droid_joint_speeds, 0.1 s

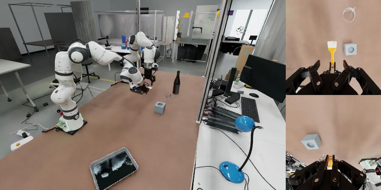R joints 27 14 17 -121 48 154 97, 453 -36 210, 5 58 -82, -100 8 0, 19. L joints -30 25 -23 -88 9 113 -139, 457 18 270, 0 -4 -100, 100 -7 0, 87. Camera 929 -1121 858, -36 79 -50, 91 42 0

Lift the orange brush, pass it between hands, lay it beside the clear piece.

[0.00, 0.00, 0.00, 0.00, 0.00, 0.00, 0.00, 1.00, 0.00, 0.00, 0.00, 0.00, 0.00, 0.00, 0.00, 0.00]
